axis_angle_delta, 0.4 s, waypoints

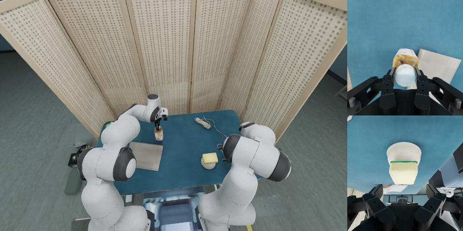R 347 -389 138, 0 79 -61, -100 1 1, 85. L 592 70 228, 0 2 -100, -100 -1 0, 36. Camera -50 -19 1123, 64 -4 -77, -10 -100 -3

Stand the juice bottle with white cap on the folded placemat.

right position: 0.0 0.0 0.0; rotation: 0.01 -0.75 0.66 0.1; gripper: 8.5
left position: -12.3 12.0 2.3; rotation: -0.74 0.02 -0.67 1.4; gripper: 0.0
